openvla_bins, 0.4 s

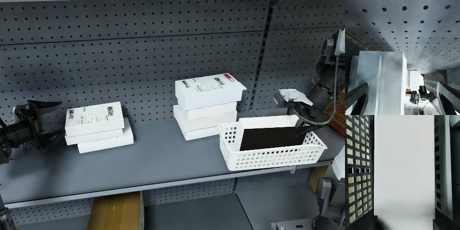R 329 40 697, -41 76 50, -8 -58 81, 40. L -320 11 718, 66 -34 67, 6 -87 -49, 88. Camera 503, 0 -83 -56

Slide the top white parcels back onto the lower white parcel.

128 131 130 128 127 127 87 139 126 130 128 127 127 228
